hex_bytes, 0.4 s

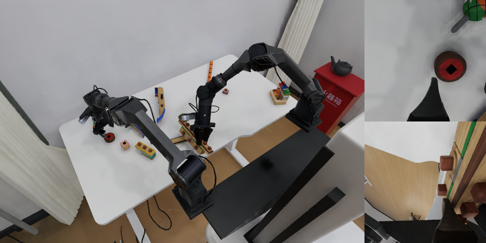R 84 833 583, -7 77 -63, 72 48 51, 31. L -360 868 672, 1 100 0, 31 -1 95, 63. Camera 932, 0 77 64, 100 0 0

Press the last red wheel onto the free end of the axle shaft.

8068018047FA8007F4FFF800800800800800800802
